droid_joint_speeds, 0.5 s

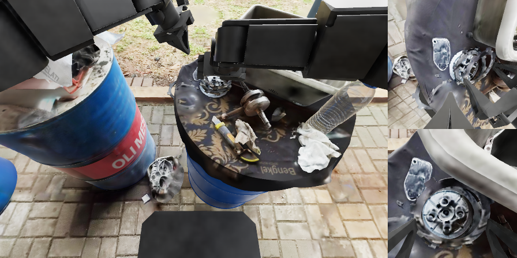R joints -75 15 95 -87 -113 -75 26, 642 -53 56, 44 -3 -90, -7 -100 0, 89. L joints 77 -19 -83 61 105 15 -70, 688 47 116, -2 -45 -89, -35 -83 43, 0. Torso joints 63. Base. Camera 219 25 448, 50 0 -87, 0 -100 0

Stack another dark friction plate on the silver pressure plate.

[0.01, -0.02, -0.01, 0.01, 0.00, 0.00, 0.00, 0.24, 0.00, 0.00, -0.01, 0.00, 0.01, 0.00, 0.00, 1.00, 0.000, 0.000, 0.000, 0.000]
